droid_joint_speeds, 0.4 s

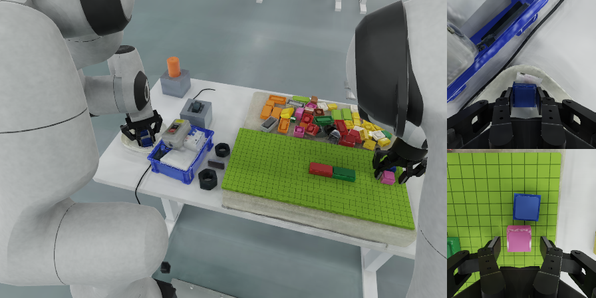R joints 54 25 -60 -138 36 144 -79, 479 -323 33, -2 -1 -100, 1 -100 1, 53. L joints 17 20 4 -137 -3 156 118, 466 431 -13, -1 0 -100, -65 76 0, 30. Camera -115 2 679, 65 18 -74, 26 -96 0

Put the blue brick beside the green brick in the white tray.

[0.01, 0.00, -0.02, 0.00, 0.00, -0.01, 0.00, 0.37, 0.00, 0.00, 0.00, 0.00, 0.00, 0.00, 0.00, 1.00]
